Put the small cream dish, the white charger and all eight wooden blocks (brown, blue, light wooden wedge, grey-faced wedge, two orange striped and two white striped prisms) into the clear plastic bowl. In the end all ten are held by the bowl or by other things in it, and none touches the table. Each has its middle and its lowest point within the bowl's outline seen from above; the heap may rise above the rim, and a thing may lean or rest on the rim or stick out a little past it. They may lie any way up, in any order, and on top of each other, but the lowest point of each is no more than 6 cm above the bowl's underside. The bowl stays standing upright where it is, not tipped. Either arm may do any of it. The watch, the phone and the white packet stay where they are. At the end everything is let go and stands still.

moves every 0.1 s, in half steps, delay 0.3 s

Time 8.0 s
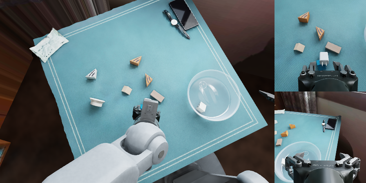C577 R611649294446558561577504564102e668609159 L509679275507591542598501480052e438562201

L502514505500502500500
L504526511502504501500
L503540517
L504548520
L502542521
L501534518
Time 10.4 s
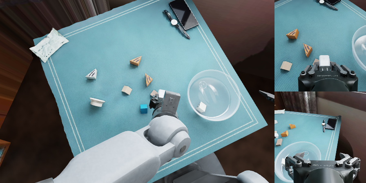C577 R611649294446558561577504564102e668609159 L527675288511584553597502477031e445571213

L624506537525502494490e576594540
L626512536523504493490e582604527
L616528534519502491490
L610532540521502492490
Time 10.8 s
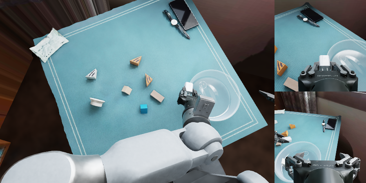C577 R611649294446558561577504564102e668609159 L554673295517572567597502474031e458585224

L578550527512500497490e574576501
L550560516506500501490e556572484
L519554511
L507544508
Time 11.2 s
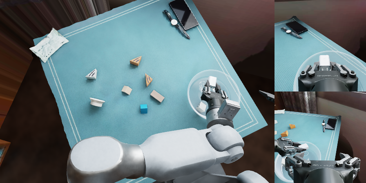C577 R611649294446558561577504564102e668609159 L576676302522561576596500472031e473601230

L500526504
L502516501e503524479
L504506500500500500514e501524478
L498506499498498499509
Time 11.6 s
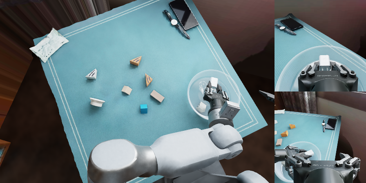C577 R611649294446558561577504564102e668609159 L583687304522559578596501472031e481612227

L497500503500498500506
hold
hold
hold
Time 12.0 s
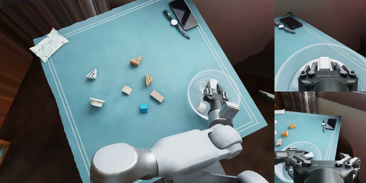C577 R611649294446558561577504564102e668609159 L583689304522559578596501472039e482615224

hold
L500486500
L500470500
L492446494
L478430490e462494478
L441442466496496498500e437498451
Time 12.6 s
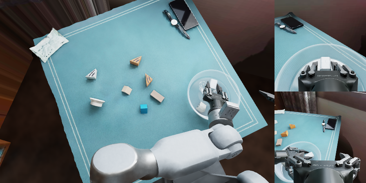C577 R611649294446558561577504564102e668609159 L583688304521559578596502473039e481615224

L409460445492490498500
L389478431488486501500
L391480430489484499500e423492414
L386486432489484499506e427494400
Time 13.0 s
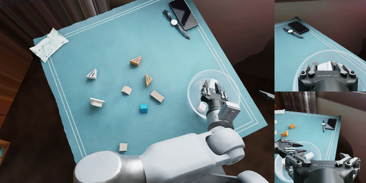C577 R611649294446558561577504564102e668609159 L573677300518560578597502476039e472613218

L384494427487484499506
L382494430487482500507
L384496431487482500500
L385500434487482499500e446464387
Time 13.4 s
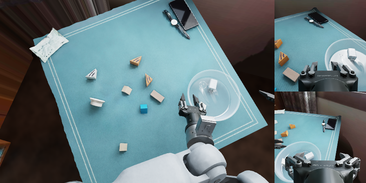C577 R611649294446558561577504564102e668609159 L547676286508567574599502487042e456610201

L382506437488482497500e453458377
L401516448492488498500
L417522464496494498500
L452524480
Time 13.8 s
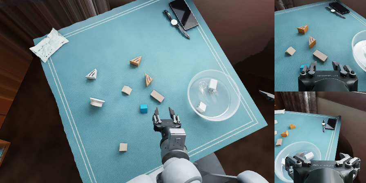C577 R611649294446558561577504564102e668609159 L522676273498574568600501501047e444601182

L470528493
L494516499
L496508498
hold
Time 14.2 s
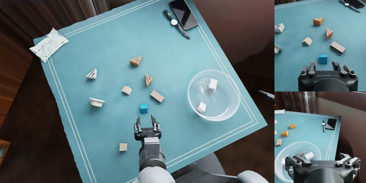C577 R611649294446558561577504564102e668609159 L507680267496575566600501505047e439593168

hold
L502510510
L502520519
L500532529
L497540534
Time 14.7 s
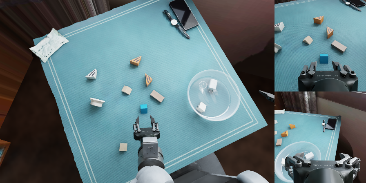C577 R611649294446558561577504564102e668609159 L507682267496576565600501505047e439594168

L497536531
L496528527
L499516517
L499508513
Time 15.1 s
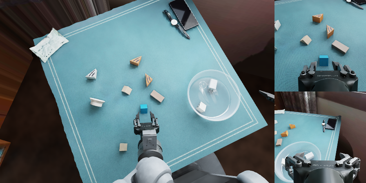C577 R611649294446558561577504564102e668609159 L507688271497576565600500505047e440597172

L501502507500500500471
L502500505500502500471
L503500503500502500479
L500500504500500500491e504506495
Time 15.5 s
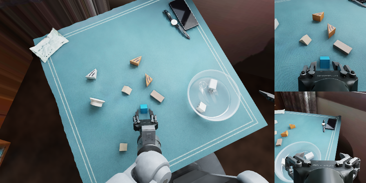C577 R611649294446558561577504564102e668609159 L506692275496576565600501505043e442599174

L499498502500500500491
L502498501500500500491
hold
hold
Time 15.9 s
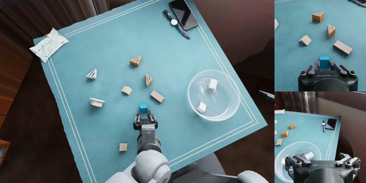C577 R611649294446558561577504564102e668609159 L506692275496576565600501505028e442600174

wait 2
L504486502
L504472502
L520444509503504499490
L536422517504506500490
L579424530506516501490
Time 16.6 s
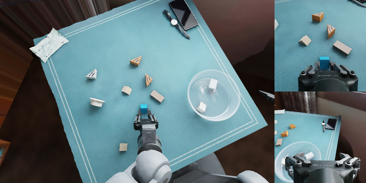C577 R611649294446558561577504564102e668609159 L507692275496576565600501505028e442600174

L612438539507524499490
L627460541508528497490e539552553
L624476542507528499490e546556554
L625494540505526498490
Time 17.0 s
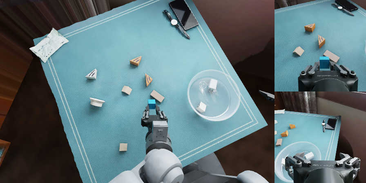C577 R611649294446558561577504564102e668609159 L518678279501574567600502497028e443601179

L622498545507526499490
L618504546507528499490
L619506544505528498490
L614512544504524500490
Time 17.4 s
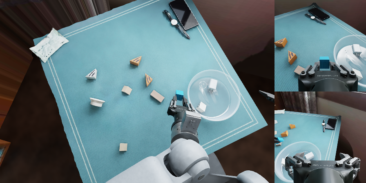C577 R611649294446558561577504564102e668609159 L545673287516571569597501477028e452610192

L613516546506522501490
L591526537504516500490
L565534530502508501490
L533538520
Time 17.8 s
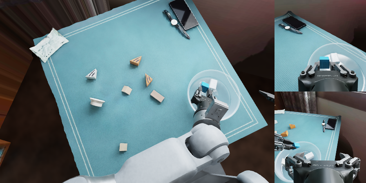C577 R611649294446558561577504564102e668609159 L571674296531567567591500458028e464615206

L516540509e518498519
L499534502e504492515
L498518504
L498506504500500500514
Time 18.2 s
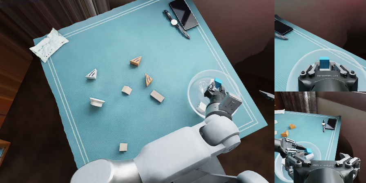C577 R611649294446558561577504564102e668609159 L583680301535566567588501453028e473617214

L499504502500500500509
L499502502500500500506
hold
hold
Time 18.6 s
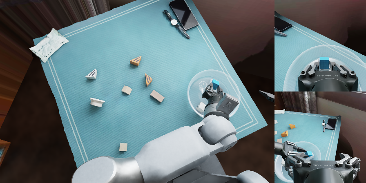C577 R611649294446558561577504564102e668609159 L583683301534566566588501453033e474617216

hold
L499486502
L499472502
L483446499500498500500
L465430495498494499500
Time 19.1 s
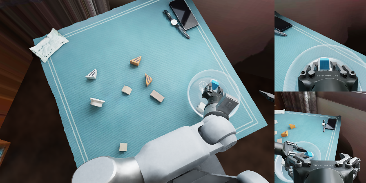C577 R611649294446558561577504564102e668609159 L583683301534567566588501453037e473617216

L424436489496480500500
L392450481491468500500e448480465
L372472472486454498500e459494455
L373476474484442497500
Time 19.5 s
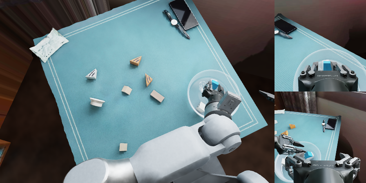C577 R611649294446558561577504564102e668609159 L577674300531568567591501458037e469614214

L375490471479438493500
L374494473480438491500
L363496477483436490506
L368498472484438488506
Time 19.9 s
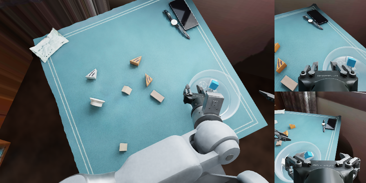C577 R611649294446558561577504564102e668609159 L551669295507575565600497493037e463614206

L365500473484438486508e474496455
L366498476487436485505e445446481
L364498475488436483506
L354494481491438485500
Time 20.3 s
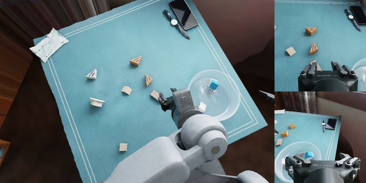C577 R611649294446558561577504564102e668609159 L523669289486584553592491538042e458614198

L356500478495438482500
L359502477495438482500e458460443
L362510474497446483500e461456440
L361508482500454487500
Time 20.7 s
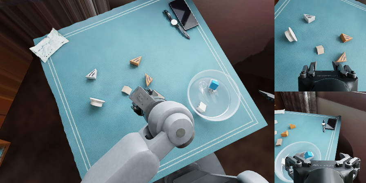C577 R611649294446558561577504564102e668609159 L496669284478590537564485576048e448604192

L380518482499470493500
L405526487500484496500
L445530490499492497500
L465526495
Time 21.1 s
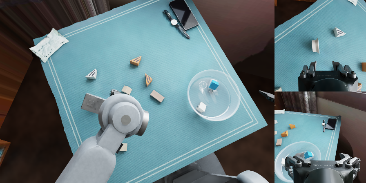C577 R611649294446558561577504564102e668609159 L473670279477593528534481592048e442598181

L490516498e495486502
L497508497e495486502
L494498499
L496496500
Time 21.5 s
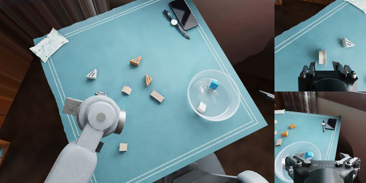C577 R611649294446558561577504564102e668609159 L460675278477594526526480594048e440596175

L496498500
L496498500
L496498500
L496498500
L496498500
L497498501
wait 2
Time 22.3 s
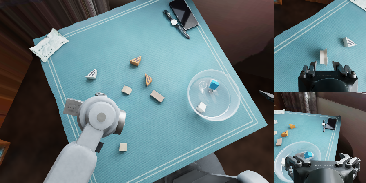C577 R611649294446558561577504564102e668609159 L460676277477594526526480594048e439594175

hold
L494512504497500501500
L490526507
L489542510
L489554510496500500500
L491552505
L494540504
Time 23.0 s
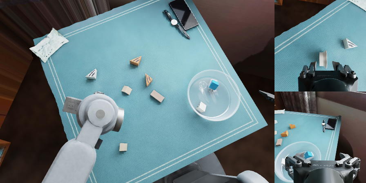C577 R611649294446558561577504564102e668609159 L458679279477594526526481595048e440595176

L496526500e499496506
L500518500e497492507
L499506502500500500465
L497504501500500500465
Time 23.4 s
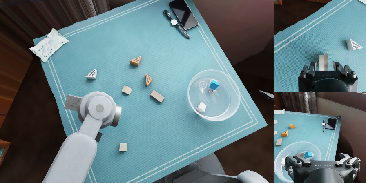C577 R611649294446558561577504564102e668609159 L456687281476594524526483595048e441598179

L503504499500500500475
L503502499500500500490
L503502497500500500490
L503502497500500500490
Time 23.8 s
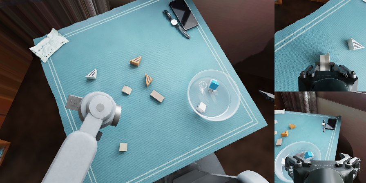C577 R611649294446558561577504564102e668609159 L455688281476594524526483595024e441597180

L503502499
hold
L501502498
L503502499
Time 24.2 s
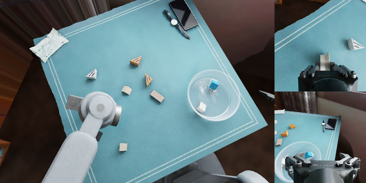C577 R611649294446558561577504564102e668609159 L455688281476594524526482595024e441597180

L501502498
L502504496
L502504496
L502502496
L502504496
L503490497
L503476497
L519440502500506500490
L534416507500510500490
L578416518504520502490
L609428522503530503490
L638454522501540503490
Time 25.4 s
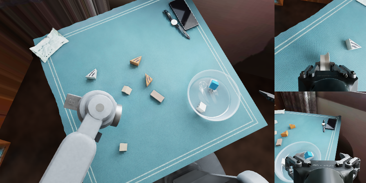C577 R611649294446558561577504564102e668609159 L457681280476594523528484595024e440595180

L639470522503544503490
L641490519503544503490e518504561
L641494519503544503490e523502566
L638496520505544504490
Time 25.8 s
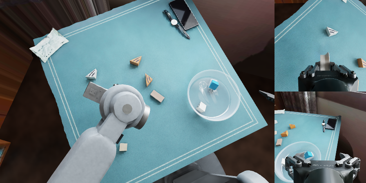C577 R611649294446558561577504564102e668609159 L474669285479593529544483588024e441594186

L638500520503544503490
L639502518503544503490
L636500521505544503490
L634502520504544502490e544498571
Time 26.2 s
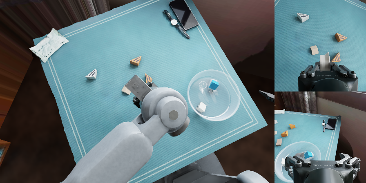C577 R611649294446558561577504564102e668609159 L505667290487592537572483567024e447596201

L632502519504542502490e550492574
L631506521505542503490
L632516519505542503490
L626532518504532502490
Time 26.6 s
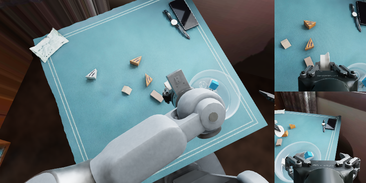C577 R611649294446558561577504564102e668609159 L530667293497591542588483544024e455598213

L617544519502524501490
L581562511499514502490
L544572505
L513566500
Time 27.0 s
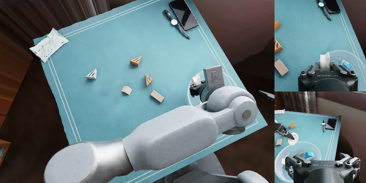C577 R611649294446558561577504564102e668609159 L560670299509589545597482515024e469600227

L506552496
L501532498
L504518495
L505508498501502498514
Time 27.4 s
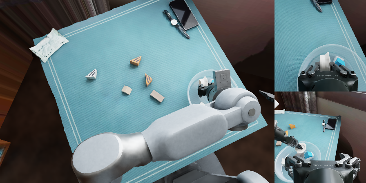C577 R611649294446558561577504564102e668609159 L569682300510589545598483511024e477604230

L506508496501502498509
L501506494498500499506
L501504494
L499504497
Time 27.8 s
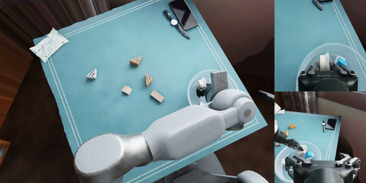C577 R611649294446558561577504564102e668609159 L569685300511589545598483511029e478606230

L499504497
L499504497
L502502496
L502502496
L502502496
L502502496
L502502496
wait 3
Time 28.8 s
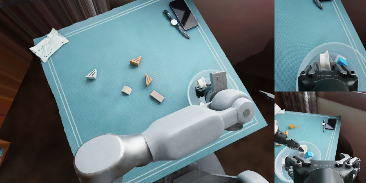C577 R611649294446558561577504564102e668609159 L569686300511589545598483511033e478606230

L500486500
L500474500
L498444504
L497426503
L467430509502504501500
L439448509502506501500
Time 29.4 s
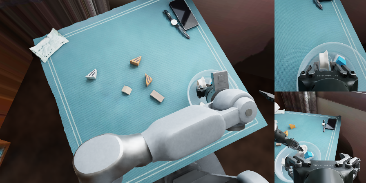C577 R611649294446558561577504564102e668609159 L569683299511589543598483511033e477605230

L395468513501514503500
L383476510498524504500
L365484515497526507500
L372486516497532507500
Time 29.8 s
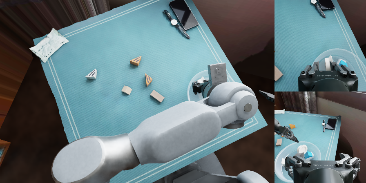C577 R611649294446558561577504564102e668609159 L562673300511589543598483510033e471599229

L367494516497534507505
L361498515497532507505
L359500514498530510507
L348496520499532513500e486326507
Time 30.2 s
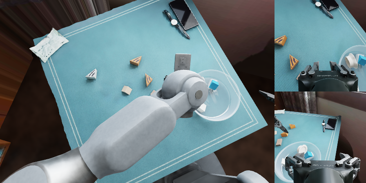C577 R611649294446558561577504564102e668609159 L538669302517591538598486488033e453588218

L351502513497532512506e499376502
L347500517499532513500
L356500517499532511506
L353498518499530511500
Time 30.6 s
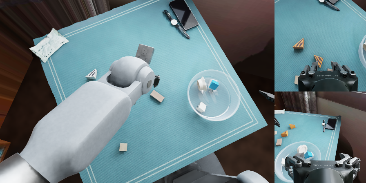C577 R611649294446558561577504564102e668609159 L509669304523593530591490460040e445559215

L355500519501530512500
L357502520501530512500e517480521
L361514520500526509500e517502525
L359522523503520508500
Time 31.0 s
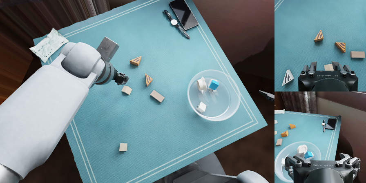C577 R611649294446558561577504564102e668609159 L482670305523595523579496438046e446550214

L389540517502510505500
L417550512500504504500
L462542511
L481530507
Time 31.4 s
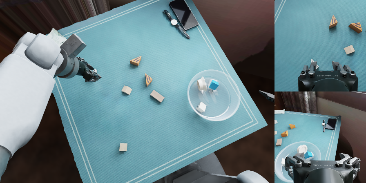C577 R611649294446558561577504564102e668609159 L457674309523595520566499425047e448551219

L496514505
L498504504
L500498504
hold
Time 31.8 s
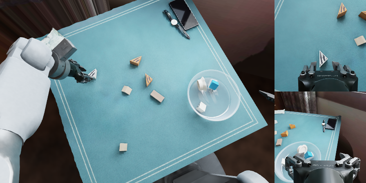C577 R611649294446558561577504564102e668609159 L449681310522596519566500425047e450558222

hold
hold
hold
hold
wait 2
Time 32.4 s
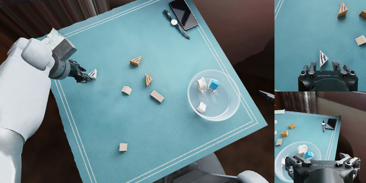C577 R611649294446558561577504564102e668609159 L449682310522596519566500425047e451558223

hold
L504510502
L505522504500502500500
L508536506
L508542506
L506536505
